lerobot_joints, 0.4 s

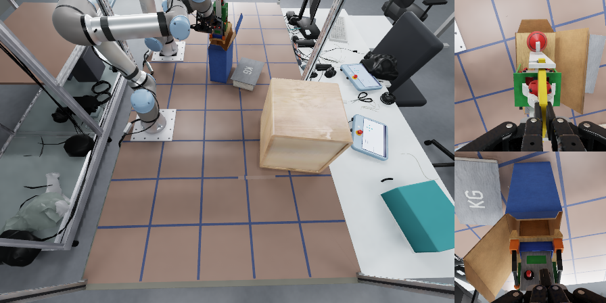R joints 100 -107 107 -109 -55 121, 380 -21 412, 16 62 -77, -97 25 0, 0. L joints -104 -96 -53 -121 89 -89, 425 122 545, 1 -1 -100, 97 -26 1, 8. Camera 421 -1124 993, 3 49 -87, 100 -3 2
{"right_j1.pos": 99.7, "right_j2.pos": -107.3, "right_j3.pos": 107.0, "right_j4.pos": -108.7, "right_j5.pos": -54.9, "right_j6.pos": 120.9, "right_grip.pos": 0, "left_j1.pos": -104.0, "left_j2.pos": -95.5, "left_j3.pos": -52.8, "left_j4.pos": -120.8, "left_j5.pos": 89.3, "left_j6.pos": -88.9, "left_grip.pos": 9}

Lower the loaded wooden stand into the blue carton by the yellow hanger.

{"right_j1.pos": 99.7, "right_j2.pos": -107.3, "right_j3.pos": 107.0, "right_j4.pos": -108.7, "right_j5.pos": -54.9, "right_j6.pos": 120.9, "right_grip.pos": 0, "left_j1.pos": -104.1, "left_j2.pos": -93.8, "left_j3.pos": -59.3, "left_j4.pos": -116.1, "left_j5.pos": 89.3, "left_j6.pos": -89.0, "left_grip.pos": 0}
